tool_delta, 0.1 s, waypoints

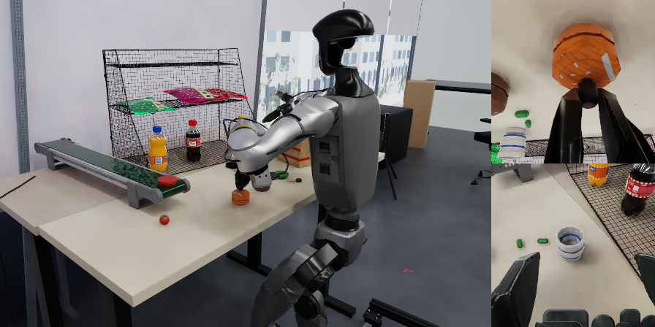R 87 284 1307, -85 42 -33, -36 0 93, 70. L -9 388 973, -22 91 36, -85 0 -52, 12. Camera 443, 0 32 95, 100 -1 0

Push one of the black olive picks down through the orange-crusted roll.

R511486501500500500469 L503499501499501500523
